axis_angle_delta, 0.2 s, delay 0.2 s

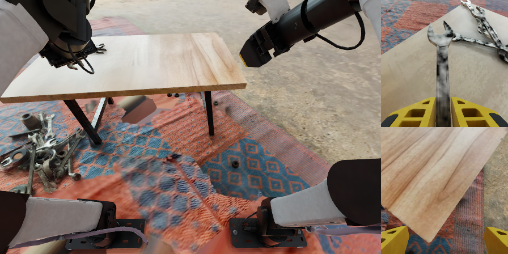R 318 -163 378, 63 36 -69, 65 -73 21, 66. L 321 305 367, 59 65 -49, 74 -67 1, 12. Camera -88 -3 554, 66 -1 -75, -1 -100 1

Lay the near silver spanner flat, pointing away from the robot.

right position: 1.3 6.1 1.0; rotation: -0.09 -0.43 0.90 29.4; gripper: 6.5
left position: 0.2 -7.2 1.9; rotation: 0.44 -0.05 -0.90 43.4; gripper: 0.0
